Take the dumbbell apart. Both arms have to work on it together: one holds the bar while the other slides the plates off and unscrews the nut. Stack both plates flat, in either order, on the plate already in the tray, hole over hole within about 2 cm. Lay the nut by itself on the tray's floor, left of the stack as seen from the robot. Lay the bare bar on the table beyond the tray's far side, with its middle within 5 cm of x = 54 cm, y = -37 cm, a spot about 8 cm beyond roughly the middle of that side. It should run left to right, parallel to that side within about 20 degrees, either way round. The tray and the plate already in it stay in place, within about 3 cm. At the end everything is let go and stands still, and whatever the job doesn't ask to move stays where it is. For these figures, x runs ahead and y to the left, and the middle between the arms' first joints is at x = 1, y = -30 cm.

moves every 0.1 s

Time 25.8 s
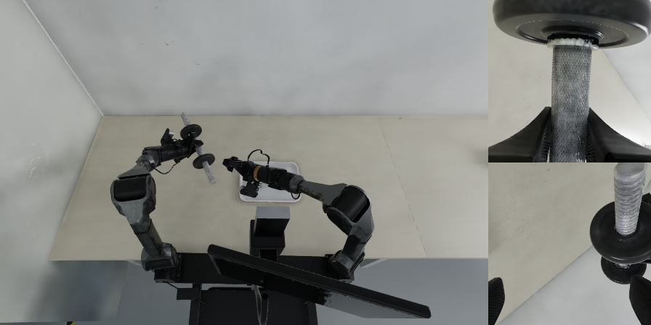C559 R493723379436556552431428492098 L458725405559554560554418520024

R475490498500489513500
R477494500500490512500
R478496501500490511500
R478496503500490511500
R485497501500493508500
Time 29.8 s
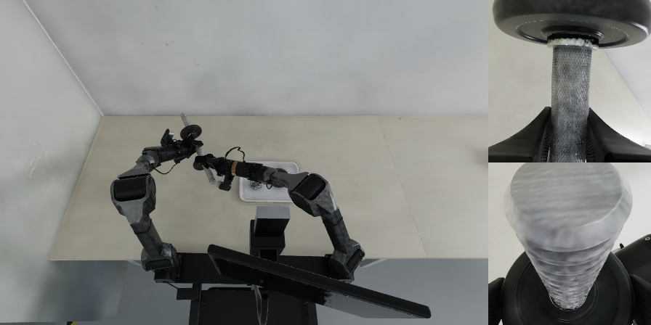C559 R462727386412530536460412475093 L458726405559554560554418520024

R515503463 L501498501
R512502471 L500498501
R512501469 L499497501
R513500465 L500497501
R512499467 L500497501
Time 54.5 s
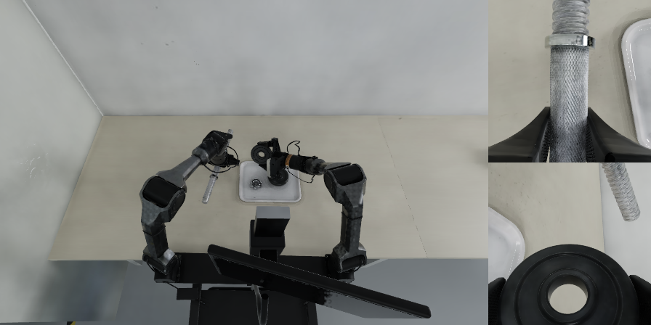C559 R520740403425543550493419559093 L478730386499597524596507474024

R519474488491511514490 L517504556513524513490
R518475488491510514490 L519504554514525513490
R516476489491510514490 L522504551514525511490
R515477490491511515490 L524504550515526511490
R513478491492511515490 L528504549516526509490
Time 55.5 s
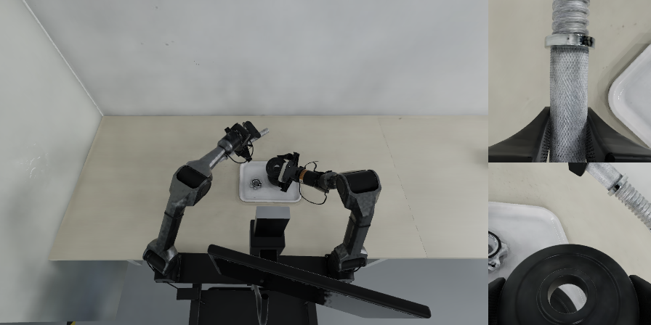C559 R536745388433550555537458583093 L498739410498594535555530422024

R505483497493510516490 L545505542519528501490
R504484498493511516490 L548506539518528500490
R503485499493511515490 L550508536518528498490
R502486500492511515490 L550509534518528497490
R501487502493511516490 L550510531517528496490
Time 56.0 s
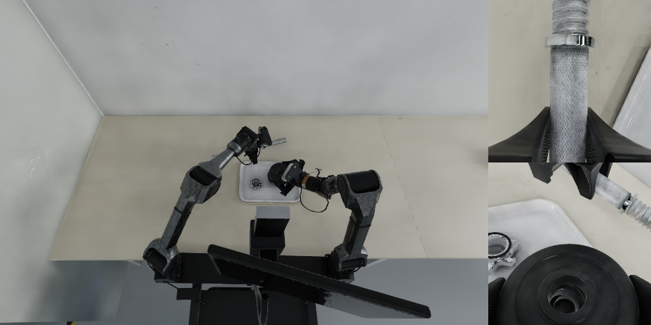C559 R539747384435552556554479582093 L511747415509593537528533410024

R500488503493510516490 L549510530517527495490
R498486505497507512490 L537502528516519495490
R498488505497506511490 L534500527516517494490
R497490505498506511490 L532499527516515493490
R497491505497506511490 L531498528517514493490
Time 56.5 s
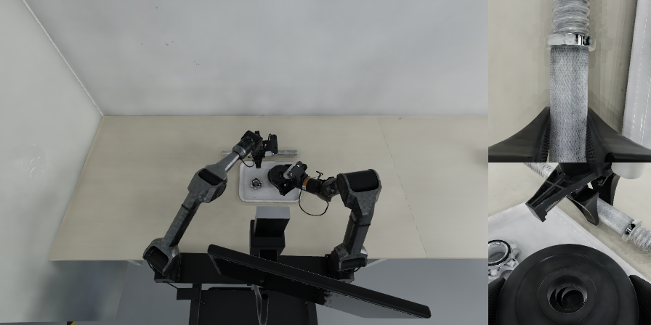C559 R540749383437553557566499575093 L523758416522592531499532405024

R496489506500504509490 L525494527516510494490
R495491506503502507490 L518496527516505494490
R495494506505500505490 L513502525514501495490
R495495506506499505490 L510505523513500495490
R494494506506499504490 L509507523513499495490
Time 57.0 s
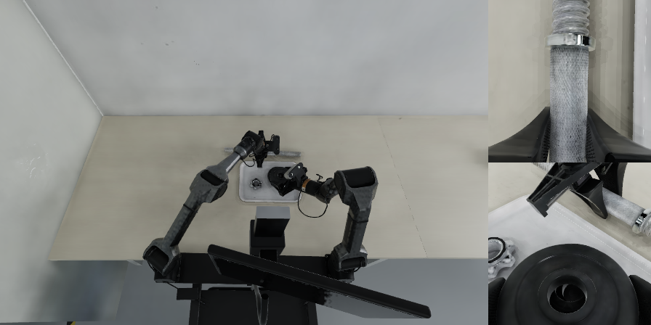C559 R540753383437553557569505572093 L527759418526591532493535407024

R494491506506499503490 L509507522513499496490
R495493505505499503490 L508511521512499496490
R495495505505498502490 L507513519511499497490
R495497504505498502490 L506516519511499497490
R496500504504498501490 L506519519511499497490
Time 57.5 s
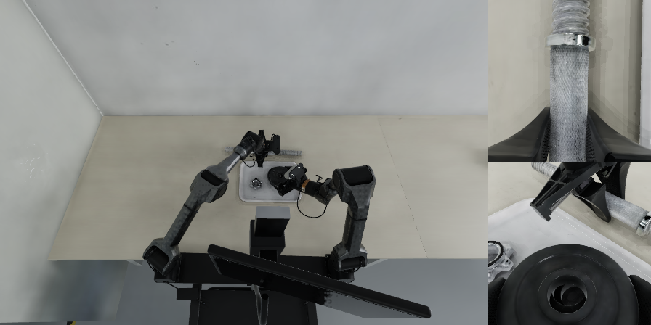C559 R539753384436550559569505572093 L528759419528590534494537407024

R496499503504499501490 L506519518511499497490
R497498502503499500490 L505518517510499498490
R497498502 L504519515509500498490
R498498501 L503519515509499498490
R498498501 L503519515509499499490
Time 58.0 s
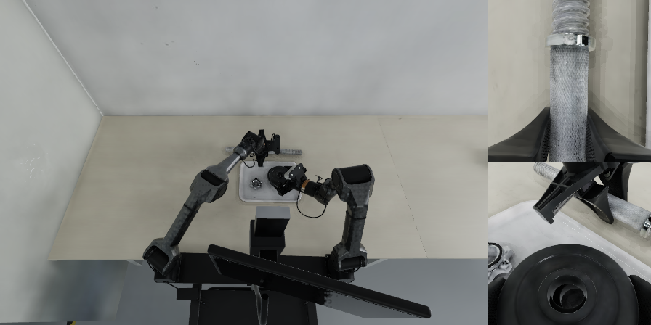C559 R539753385435548559569504572093 L528758419529589535494539408024

R498498501 L503519515509499499490
R498499501 L504517514508500498490
R499499501 L503516512507500498490
R499499501 L502517511506500499490
R499499501 L501516509505500499490
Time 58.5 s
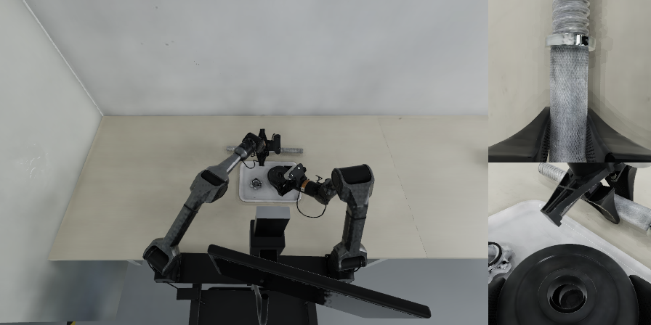C559 R539753385436548560569503572093 L530758422530587540495543410024

L500516508504500500490
L500515506
L499515505
L499515505
L499515505
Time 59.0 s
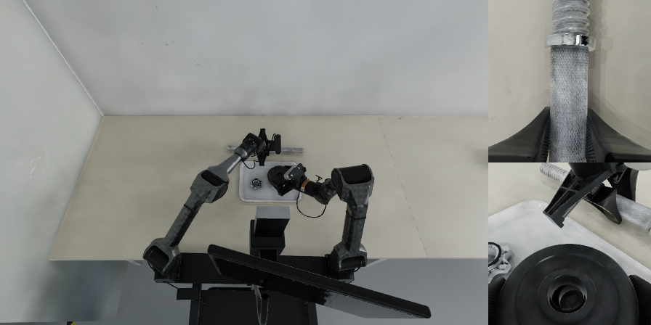C559 R539753385435548560569503572093 L530758422530586541495545411024

R500499501500500501514 L499515505502500500514
R500499501500500501507 L499515505502500499505
R500499500500500501505 L499516505
R500502498 L497518500
R501504497 L496517496497500502500
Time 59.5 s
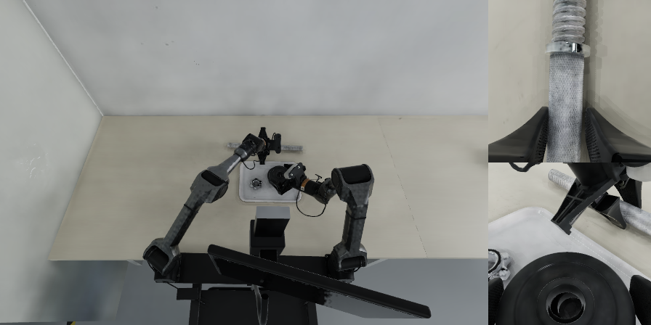C559 R538752386435546560569502573098 L531758425533583546496549413029

R501503497 L495517496496499502500
R501503497 L495517495496499502500
R504491494501501499500 L495513494497500502509
R509479491503502499500 L494510492497500502509
R512469488501503499500 L490502487496500503522
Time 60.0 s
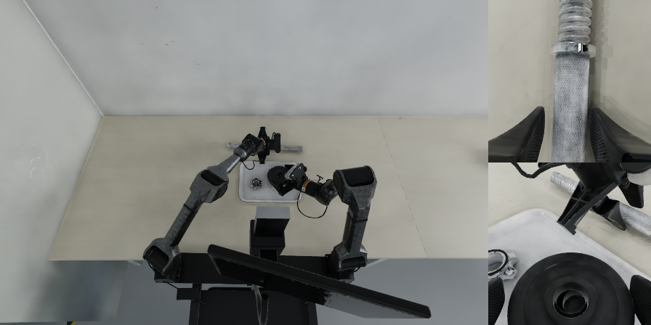C559 R539748384435545561569501572098 L531757425534581547497551414041

R513464488498505499500 L487495480495500503518
R515464486496506499500 L483481474495500503524
R515465484495507498500 L481469471496500503517
R517467482495508497500 L481456471498500501508
R518469482495510497500 L483442473
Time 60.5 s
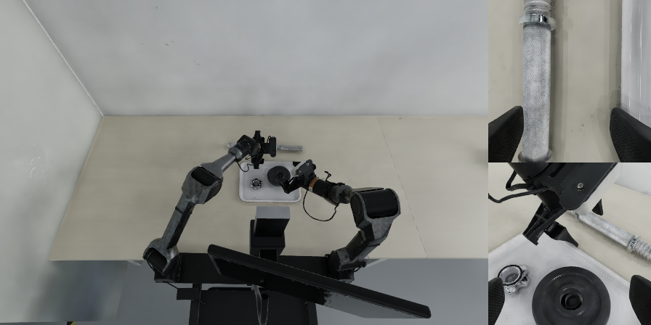C559 R544732378441548565575502566098 L522751414529587541494544410069

R514481487496507497500 L491449484503500498500
R508493493497504498500 L498465494503500498500
R504500497 L501480499
R502501498 L501488498
R502500498 L502488499
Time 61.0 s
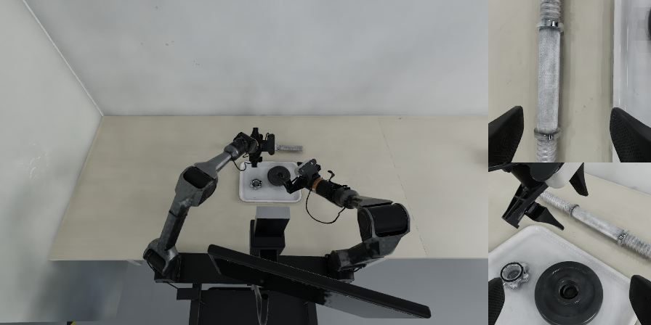C559 R547729376445551566578503563098 L521743412530586542495545411069

R502499498 L502487499
L502487500
L503489500
L502493501
L501497501
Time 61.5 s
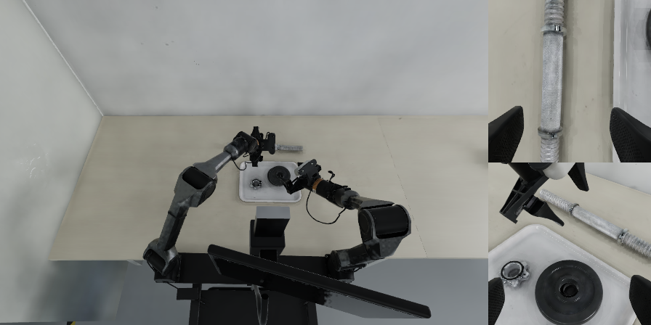C559 R547729376445552566578502563098 L521741411530585542495546411069

L501498501
L501498501
L501498501
hold
hold
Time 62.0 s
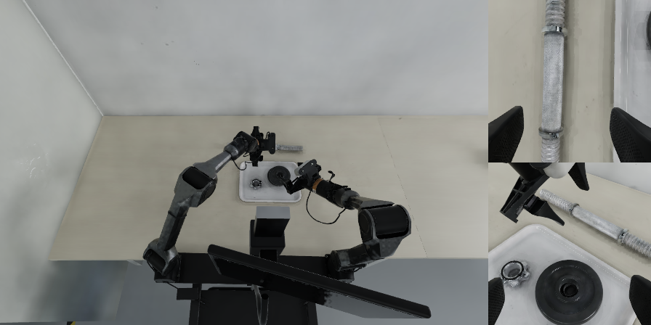C559 R547729376445552566578502563098 L521740411530585542495546411069

hold
hold
hold
hold
hold
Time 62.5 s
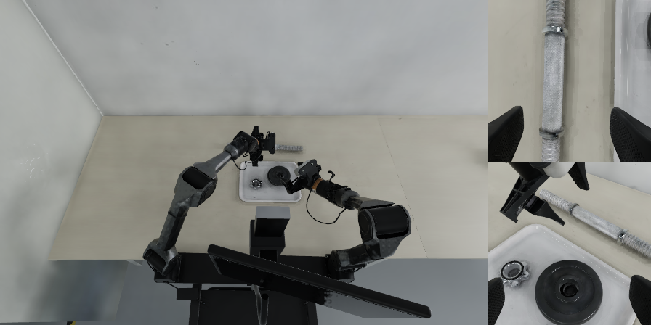C559 R547729376445552566578502563098 L521740411530585543495546411069

hold
hold
hold
hold
hold
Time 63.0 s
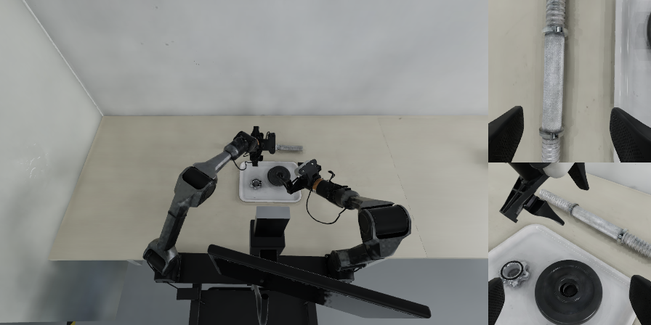C559 R547729376445552566578502563098 L521740411530585543495546411069

done
